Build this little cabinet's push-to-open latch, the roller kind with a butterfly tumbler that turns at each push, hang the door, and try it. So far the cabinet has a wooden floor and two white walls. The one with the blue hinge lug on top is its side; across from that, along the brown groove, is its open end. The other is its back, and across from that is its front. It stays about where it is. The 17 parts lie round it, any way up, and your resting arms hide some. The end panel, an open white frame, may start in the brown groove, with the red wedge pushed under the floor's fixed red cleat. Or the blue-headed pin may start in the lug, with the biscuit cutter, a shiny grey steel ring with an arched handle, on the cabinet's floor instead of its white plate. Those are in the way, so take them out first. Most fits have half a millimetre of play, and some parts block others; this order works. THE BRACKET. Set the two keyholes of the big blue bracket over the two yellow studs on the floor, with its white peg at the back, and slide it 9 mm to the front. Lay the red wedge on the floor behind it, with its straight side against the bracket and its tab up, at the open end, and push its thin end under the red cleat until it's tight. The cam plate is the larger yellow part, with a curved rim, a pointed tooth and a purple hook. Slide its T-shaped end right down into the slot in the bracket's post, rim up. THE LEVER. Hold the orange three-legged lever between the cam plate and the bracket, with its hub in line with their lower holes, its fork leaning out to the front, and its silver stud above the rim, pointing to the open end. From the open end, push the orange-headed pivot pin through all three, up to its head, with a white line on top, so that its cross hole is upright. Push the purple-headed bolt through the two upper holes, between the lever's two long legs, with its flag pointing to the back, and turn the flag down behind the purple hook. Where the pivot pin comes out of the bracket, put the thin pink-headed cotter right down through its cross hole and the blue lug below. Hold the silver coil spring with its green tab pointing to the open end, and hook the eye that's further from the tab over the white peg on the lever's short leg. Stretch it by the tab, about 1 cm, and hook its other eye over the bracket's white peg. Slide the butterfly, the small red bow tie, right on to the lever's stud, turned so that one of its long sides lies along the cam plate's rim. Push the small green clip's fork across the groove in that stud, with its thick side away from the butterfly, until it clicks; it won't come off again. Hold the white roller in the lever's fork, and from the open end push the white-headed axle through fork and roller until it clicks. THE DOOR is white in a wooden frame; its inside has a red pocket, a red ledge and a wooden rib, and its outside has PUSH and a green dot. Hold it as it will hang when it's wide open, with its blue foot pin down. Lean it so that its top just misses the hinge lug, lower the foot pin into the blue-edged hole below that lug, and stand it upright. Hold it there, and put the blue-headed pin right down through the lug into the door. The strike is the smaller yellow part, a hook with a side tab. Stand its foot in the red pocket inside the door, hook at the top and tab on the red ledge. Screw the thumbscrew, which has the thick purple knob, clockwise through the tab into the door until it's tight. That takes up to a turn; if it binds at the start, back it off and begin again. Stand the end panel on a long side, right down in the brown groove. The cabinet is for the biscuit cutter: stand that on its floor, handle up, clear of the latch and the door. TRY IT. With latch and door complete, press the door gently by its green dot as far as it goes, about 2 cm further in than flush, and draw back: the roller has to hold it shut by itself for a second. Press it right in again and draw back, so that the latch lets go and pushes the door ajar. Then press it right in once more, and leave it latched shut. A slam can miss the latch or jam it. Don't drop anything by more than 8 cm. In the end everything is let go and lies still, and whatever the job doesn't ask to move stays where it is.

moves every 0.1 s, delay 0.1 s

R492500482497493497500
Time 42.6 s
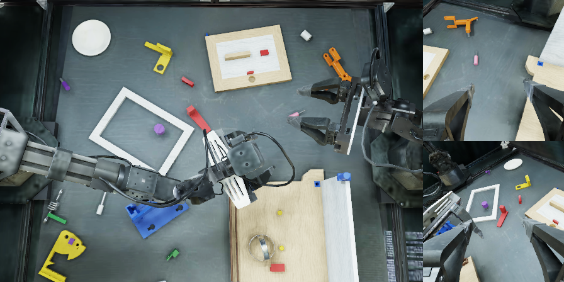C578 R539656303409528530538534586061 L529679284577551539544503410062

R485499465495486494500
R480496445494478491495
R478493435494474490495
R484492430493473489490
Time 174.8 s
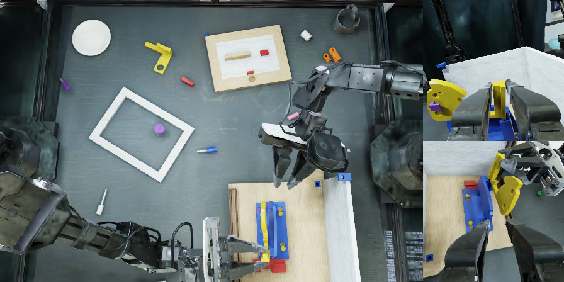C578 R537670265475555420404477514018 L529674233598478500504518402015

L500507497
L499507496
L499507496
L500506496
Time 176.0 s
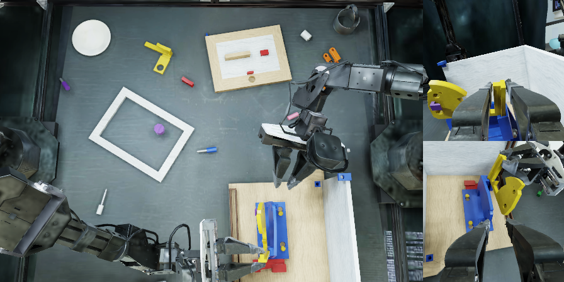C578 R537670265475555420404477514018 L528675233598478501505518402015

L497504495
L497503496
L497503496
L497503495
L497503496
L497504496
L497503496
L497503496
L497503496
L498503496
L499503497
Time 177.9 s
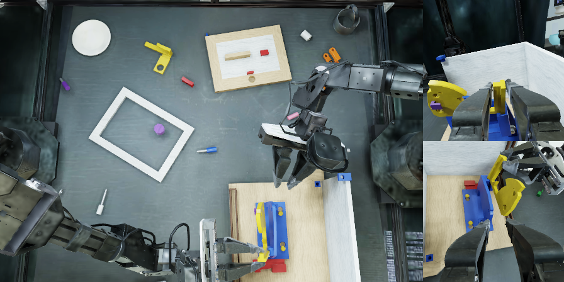C578 R537670265475555420404477514018 L528675233599485502504514401015

L500506498496501507490
L500506498496501508490
L500505498496501508490
L500506498496501507490
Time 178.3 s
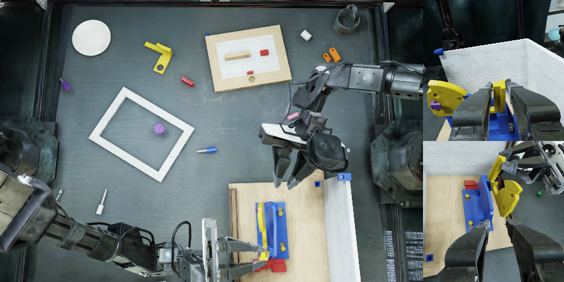C578 R537670265475555420404477514018 L528675234600492503504510401015

L501506497496502507490
L501505498496501507490
L501506498496501507490
L501507498497501507490
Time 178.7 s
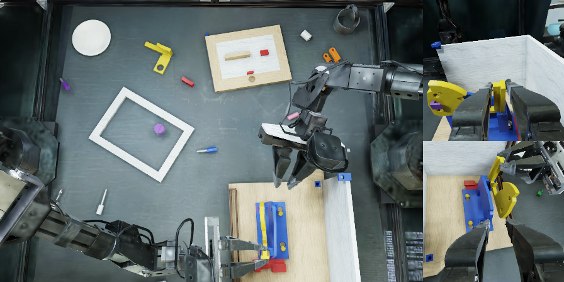C578 R537670265475555420404477514018 L529675234600499502502505400015

L502507498497501507490
L502507498497501507490
L503508499497501507490
L503508500497501506490
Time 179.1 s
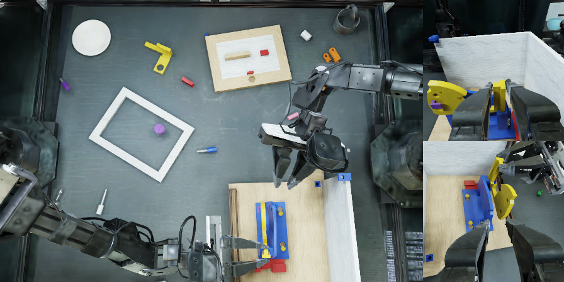C578 R537670265475555420404477514018 L530676235600506502502501400015

L503509499498501505490
L502510499499501503490
L502512499
L503513500
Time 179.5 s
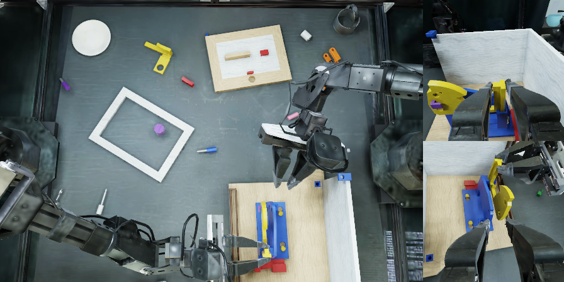C578 R537670265475555420404477514018 L530676235600509501501499400015

L502516500
L502519500
L502518500
L500500500500500500490
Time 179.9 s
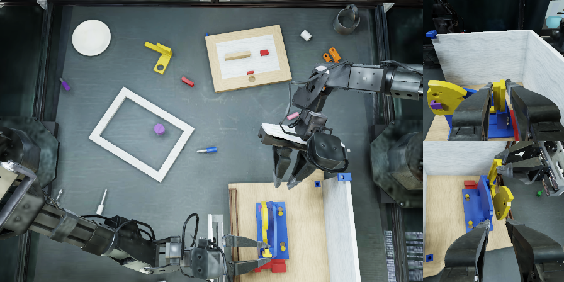C578 R537670265475555420404477514018 L530676235600507501501499400015

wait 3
L502501499
L503501499
L504502499
L505501500
L506502500
L505504500
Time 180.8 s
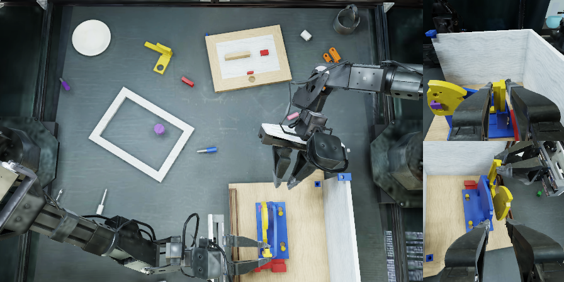C578 R537670265475555420404477514018 L530676235600508501501499400015

L500500500
L500500500
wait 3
L501500500
L502501498
L503501498
L505501500
L505502500
L504503499
L504504499
L504505499
L504506499
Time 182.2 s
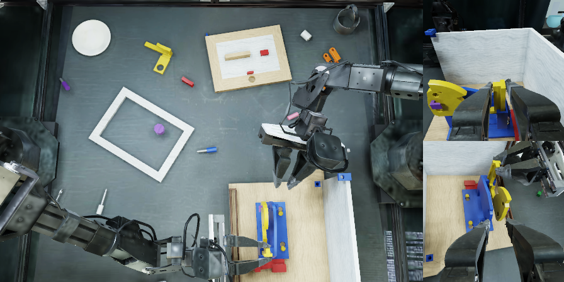C578 R537670265475555420404477514018 L531677235600508501501499400015

L504508499
L504508499
L503505499
L503503499
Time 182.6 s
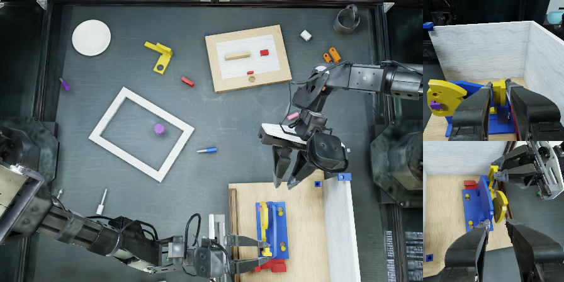C578 R537670265475555420404477514018 L531681235600510501501500400015

L503502499
L503502499
L503504498
L503504499
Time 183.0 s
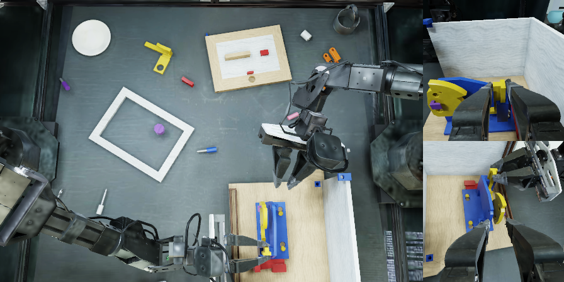C578 R537670265475555420404477514018 L531682235600509501501499400015

L503506499
L503504499
L503504499
L503506499
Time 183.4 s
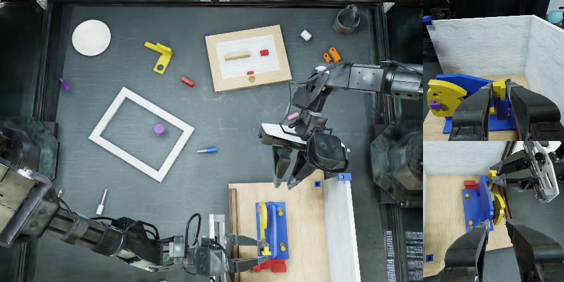C578 R537670265475555420404477514018 L531684235600508501501499400015

L503509499
L503507499
L500500500
L500500500500500500490
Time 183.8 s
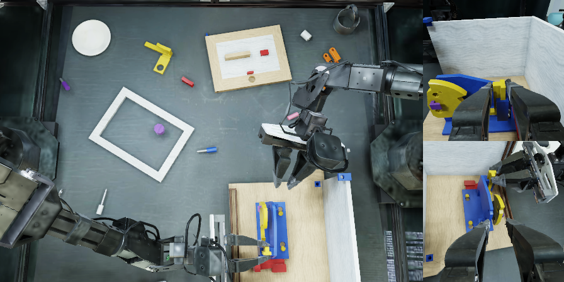C578 R537670265475555420404477514018 L531684235600507501501499400015

hold
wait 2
L500501500500498500505
L500500500500497500500
L500500500500495500500
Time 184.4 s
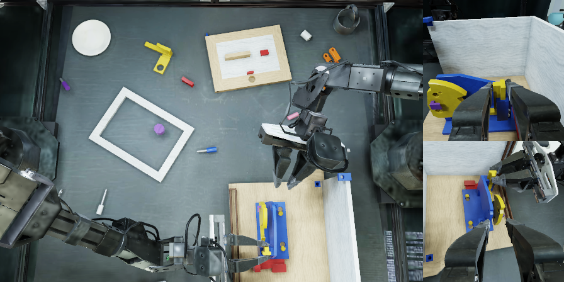C578 R537670265475555420404477514018 L531684235600507502502499400015

L501500500500495500500
L501499499500497500500
hold
hold
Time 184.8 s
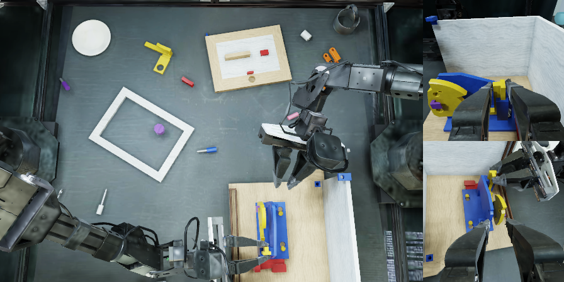C578 R537670265475555420404477514018 L531684235600508506506499400015

hold
L502499499500500500514
L504499499
L504499500
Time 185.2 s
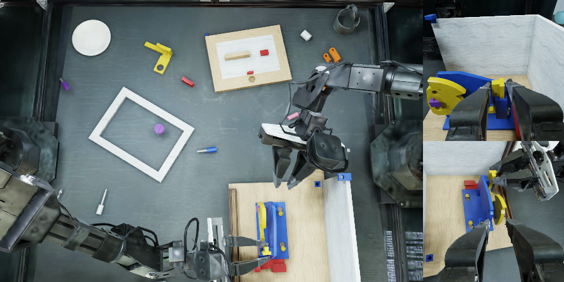C578 R537670265475555420404477514018 L530685234599509505506499400027

L505496504500499499496
L505494504500499498495
L506493504
L506493504
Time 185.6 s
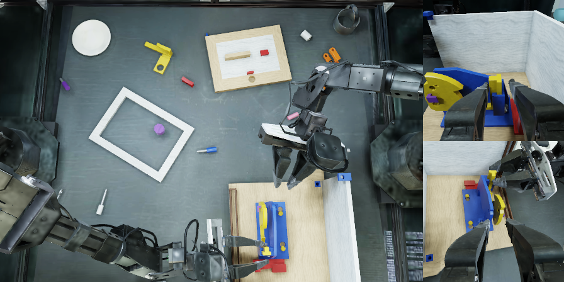C578 R537670265475555420404477514018 L530685234599510506506499400024

L506493504
L505493503
L498493503
L492492503
L493492502
L492489502
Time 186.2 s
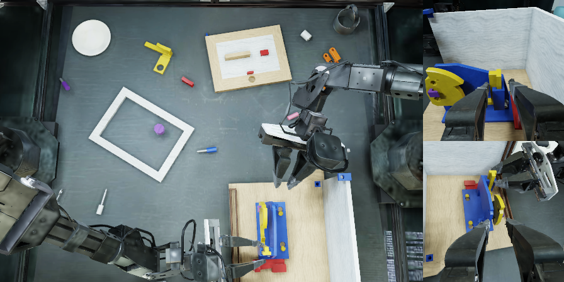C578 R537670265475555420404477514018 L528687234599510505505501400024

L493486505499498497500
L492485505499499497500
L493486504499499497500
L495486505498499497500
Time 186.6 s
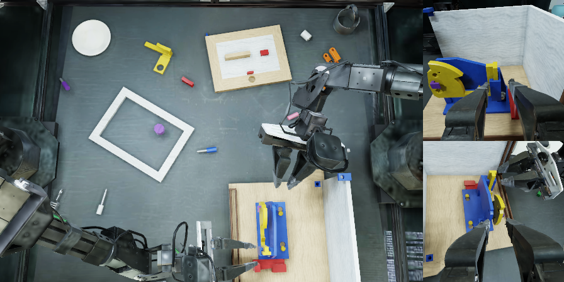C578 R537670265475555420404477514018 L524687233599510505505501400024

L496486506498498497500
L495486506499498497500
L497486505499498497500
L499488505
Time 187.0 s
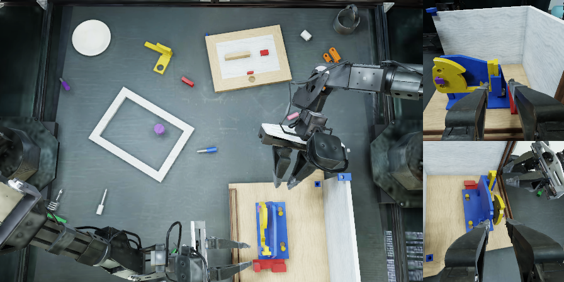C578 R537670265475555420404477514018 L522686233599510505505501400024

L502488506
L503488506499499498500
L503488506499499498500
L504488506499499497500
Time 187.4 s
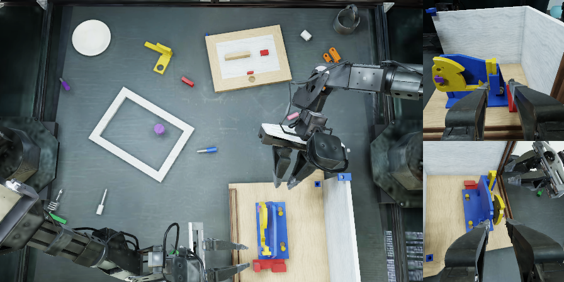C578 R537670265475555420404477514018 L521686232599510505505501400024

L504488506499498497500
L504489506499498497500
L504489506499498498500
L504489506
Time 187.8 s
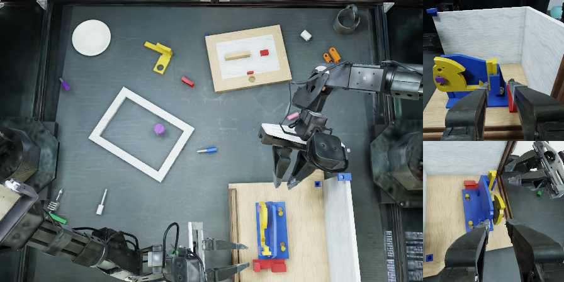C578 R537670265475555420404477514018 L521686233599510505505501400024

L504489506
L504488505499499497500
L504488505499499497500
L504488505499499497500
L504488506
L504488506499499497500
L504488505499499497500
L504489506
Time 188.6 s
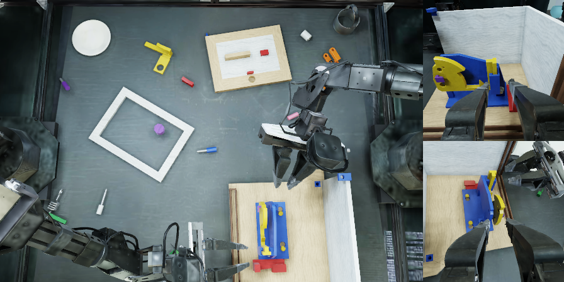C578 R537670265475555420404477514018 L521686232599510505505501400024

L504488506499499497500
L504489506
L504489506499498498500
L504489507
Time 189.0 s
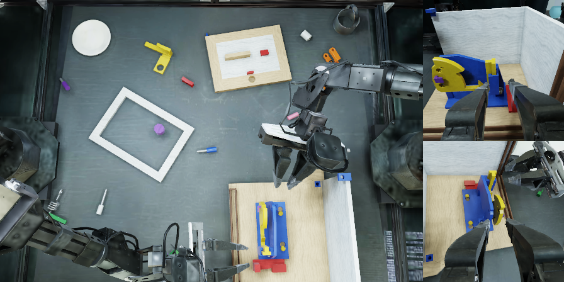C578 R537670265475555420404477514018 L521686232599510505505501400024

L504489506499498497500
L504488505499499497500
L504488505
L504489505
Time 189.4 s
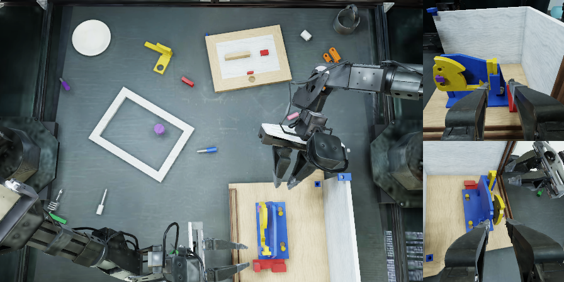C578 R537670265475555420404477514018 L521686233599510505505500400024

L504489505
L504489506
L504490506
L503494506
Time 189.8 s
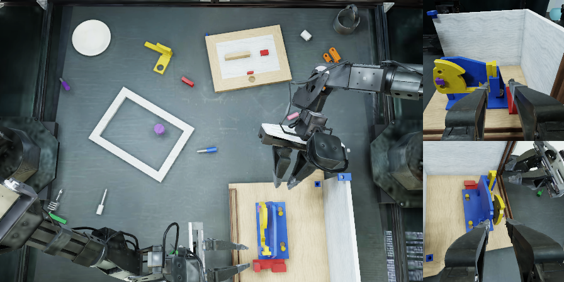C578 R537670265475555420404477514018 L521685232599509505505500400024

L503495505
L503495505
R506504516500508490500 L487486504
R511508532500516481500 L471478503500498500500
R517511548500524472506 L453490493499498504500
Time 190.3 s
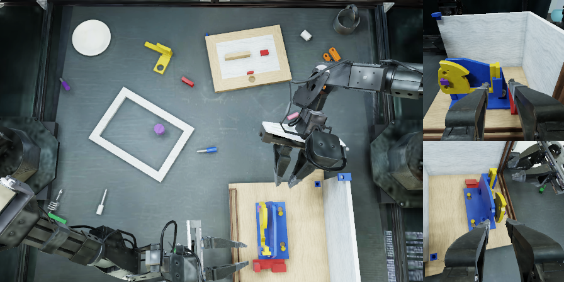C578 R538671268475557421403484519018 L519683234599509506506500400024

R521513555501528468506 L444506480499498509500
R522514557501529466506 L440519476499497512505
R522513558502529467500 L439523478498496512505
R522513559502528466505 L440525481498495512506
